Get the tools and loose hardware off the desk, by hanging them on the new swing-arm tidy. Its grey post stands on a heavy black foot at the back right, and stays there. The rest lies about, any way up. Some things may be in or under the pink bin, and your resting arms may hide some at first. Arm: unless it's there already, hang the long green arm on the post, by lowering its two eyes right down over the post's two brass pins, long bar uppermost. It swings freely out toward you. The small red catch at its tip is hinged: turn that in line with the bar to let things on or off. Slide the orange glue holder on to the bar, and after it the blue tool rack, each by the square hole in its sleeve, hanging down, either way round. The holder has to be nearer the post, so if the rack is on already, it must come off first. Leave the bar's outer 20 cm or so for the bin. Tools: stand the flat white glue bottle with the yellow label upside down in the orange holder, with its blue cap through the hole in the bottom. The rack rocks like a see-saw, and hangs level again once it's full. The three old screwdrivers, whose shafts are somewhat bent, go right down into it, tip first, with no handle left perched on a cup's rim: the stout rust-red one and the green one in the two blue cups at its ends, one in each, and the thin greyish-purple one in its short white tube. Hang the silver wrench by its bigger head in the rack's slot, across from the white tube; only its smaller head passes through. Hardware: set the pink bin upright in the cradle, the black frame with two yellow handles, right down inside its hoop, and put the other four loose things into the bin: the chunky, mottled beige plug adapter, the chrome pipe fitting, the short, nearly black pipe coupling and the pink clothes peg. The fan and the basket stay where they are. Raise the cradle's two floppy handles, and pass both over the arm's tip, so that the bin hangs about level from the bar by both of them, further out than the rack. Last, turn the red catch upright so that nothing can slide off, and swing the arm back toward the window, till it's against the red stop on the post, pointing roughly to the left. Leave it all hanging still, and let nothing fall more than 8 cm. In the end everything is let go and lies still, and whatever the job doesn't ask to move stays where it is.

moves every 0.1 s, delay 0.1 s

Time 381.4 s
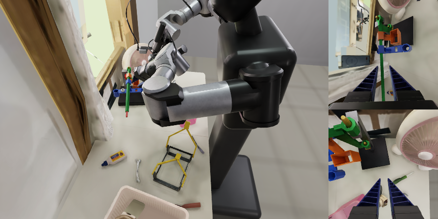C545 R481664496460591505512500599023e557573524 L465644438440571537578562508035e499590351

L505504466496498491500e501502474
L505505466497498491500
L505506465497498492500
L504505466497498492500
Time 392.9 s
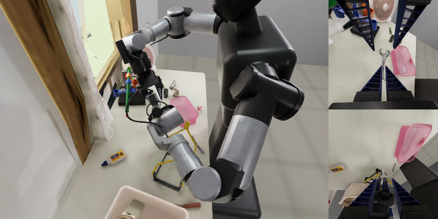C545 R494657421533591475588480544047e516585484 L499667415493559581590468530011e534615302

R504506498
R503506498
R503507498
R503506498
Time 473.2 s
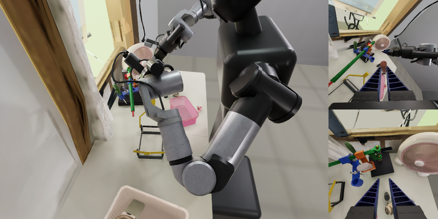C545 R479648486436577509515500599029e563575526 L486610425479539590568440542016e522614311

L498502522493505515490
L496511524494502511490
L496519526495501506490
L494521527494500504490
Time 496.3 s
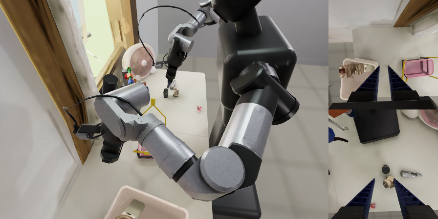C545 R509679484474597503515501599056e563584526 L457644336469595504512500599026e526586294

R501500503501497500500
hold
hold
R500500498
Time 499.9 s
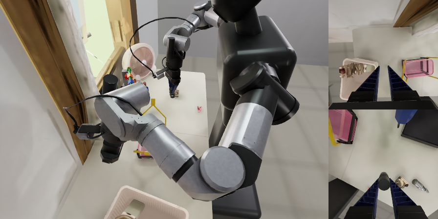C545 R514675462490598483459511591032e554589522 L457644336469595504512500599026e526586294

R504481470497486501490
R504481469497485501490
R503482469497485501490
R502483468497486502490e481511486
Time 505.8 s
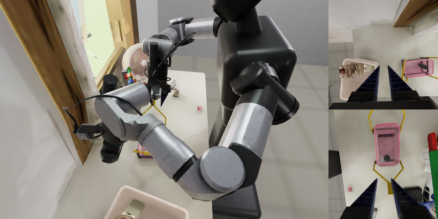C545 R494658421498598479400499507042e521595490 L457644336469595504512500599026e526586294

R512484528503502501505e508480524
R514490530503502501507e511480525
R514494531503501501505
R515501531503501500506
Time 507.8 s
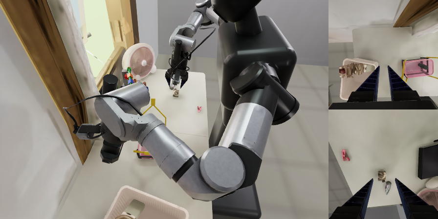C545 R519678477493600497402493516066e559584525 L457644336469595504512500599026e526586294

R509512519e514501504
R506507509e508503502
R503505508501501500500
R502505510
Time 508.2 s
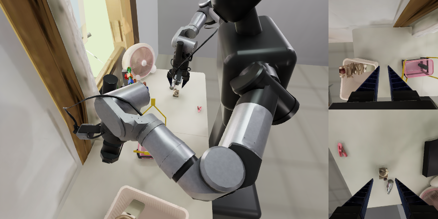C545 R521682482492600499402493518066e563583526 L457644336469595504512500599026e526586294

R504506510501501500500
R504505508
R503504506
R503503507501500500500
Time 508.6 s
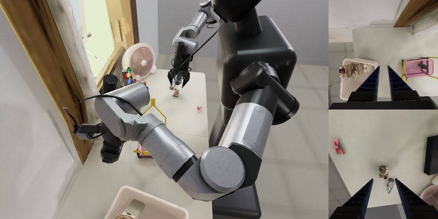C545 R523684485492600500402493518066e565583526 L457644336469595504512500599026e526586294

R503503506
R503503505501501500500
R502503505
R501502503
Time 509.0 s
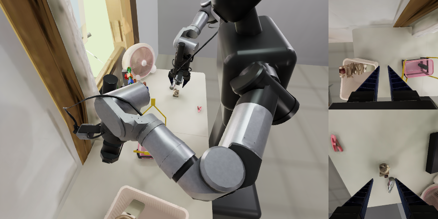C545 R524685487492600501402492519066e566582527 L457644336469595504512500599026e526586294

R501501502
hold
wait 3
R498513501
R496525502
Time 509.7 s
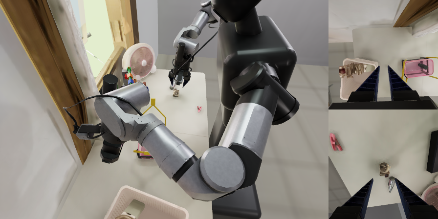C545 R524686488492600501402492519066e566583526 L457644336469595504512500599026e526586294

R498530501
R498529501501501499500
R498527501
R498526501
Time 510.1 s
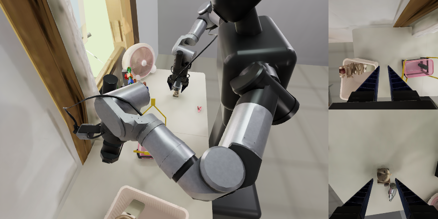C545 R522697488492600502402492519066e564591525 L457644336469595504512500599026e526586294

R500515501500501500460
R501505500500501500460
R500500500500500500460
R500500500500500500460
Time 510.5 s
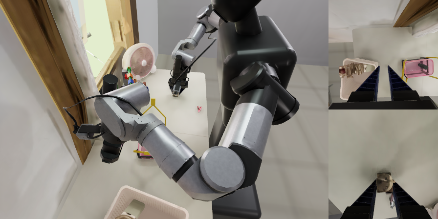C545 R522702489492600502402492520040e563595524 L457644336469595504512500599026e526586294

R499500500500500500460
R500500500500500500460
R499487499
R499473498
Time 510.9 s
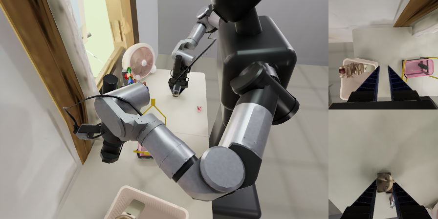C545 R523701489493600502402493520040e563594524 L457644336469595504512500599026e526586294

R493475486498503501490
R490485474496506501490
R489489468495506500490
R488488468496506500490
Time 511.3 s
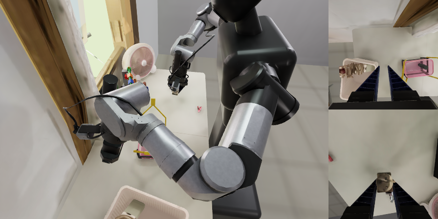C545 R520693481493600499404494528040e560593523 L457644336469595504512500599026e526586294

R488486468496507500490e487516491
R488485467496507500490e487516490
R489485469496507500490
R489483469496506501490
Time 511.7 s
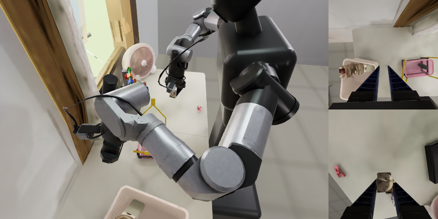C545 R516688468494600494408496538040e554599520 L457644336469595504512500599026e526586294

R489482470496506501490
R489482469496506500490
R489481470496506500490
R489481471496506500490
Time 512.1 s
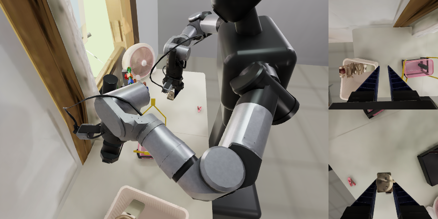C545 R512682458493599490411498546040e548601516 L457644336469595504512500599026e526586294

R489481472496506500490
R489481471496506501490
R489482471497506501490
R489482471497506500490
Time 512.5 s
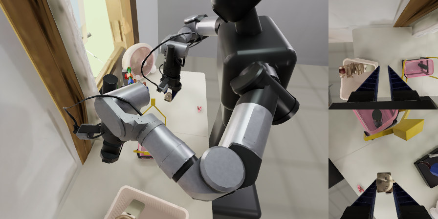C545 R508673444492599485417501555040e540603509 L457644336469595504512500599026e526586294

R489482471496507500490
R489483471496507500490
R490484470496506500490
R489485470496506500490
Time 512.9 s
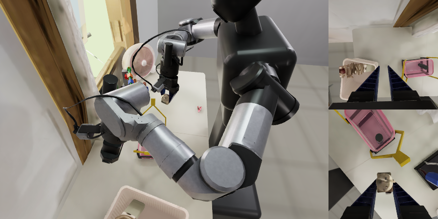C545 R504667432490598481423505564040e532604501 L457644336469595504512500599026e526586294

R489487469496507500490e481492481
R489488468496508500490e481490480
R489491468496507500490
R490493468496507499490
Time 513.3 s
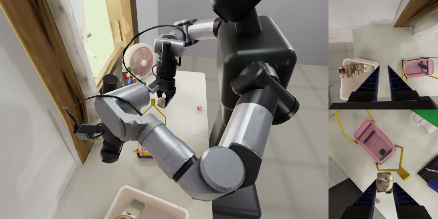C545 R500662419488596476431509571040e526603493 L457644336469595504512500599026e526586294

R489497468496507499490
R489499467496507500490
R489504468496507500490
R490507468496507500490e492503477
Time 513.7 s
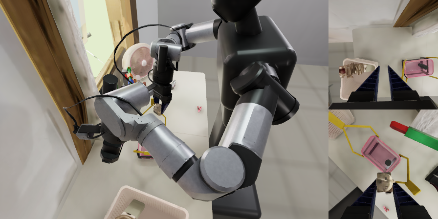C545 R495662406486595472438514578040e522604483 L457644336469595504512500599026e526586294

R491511470497508499490e494505477
R491513471497507499490
R491517472497506500490
R491520474497506500490
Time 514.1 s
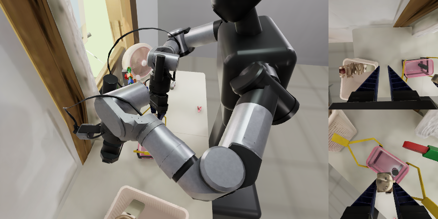C545 R490667393483593468447518583040e520608474 L457644336469595504512500599026e526586294

R494523476497506499490
R494524477497506499490
R495526479498505499490
R495527481498505499490
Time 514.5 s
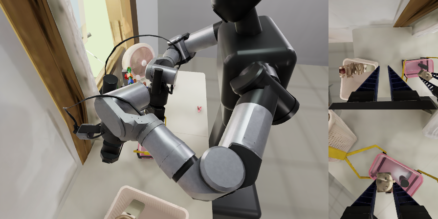C545 R488676385481592466453522586040e521612467 L457644336469595504512500599026e526586294

R497530488499503499490
R499531495
R500520500
R501516500
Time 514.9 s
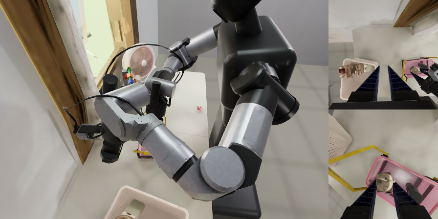C545 R487688381480592466456523587040e523617462 L457644336469595504512500599026e526586294

R500517499
R501518500
R501514500e499499499
R501508499e497496501
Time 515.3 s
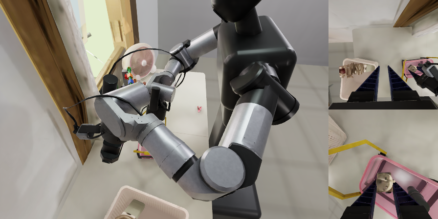C545 R487694380480592465456524587040e525618461 L457644336469595504512500599026e526586294

R499506501
R499506500
R500507500
R501507499
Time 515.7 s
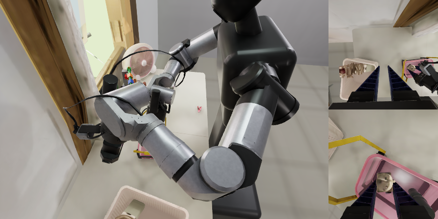C545 R486697381480592466456523587040e524618461 L457644336469595504512500599026e526586294

R500506499
R501506499e498497500
R501505499e497496500
R499503501
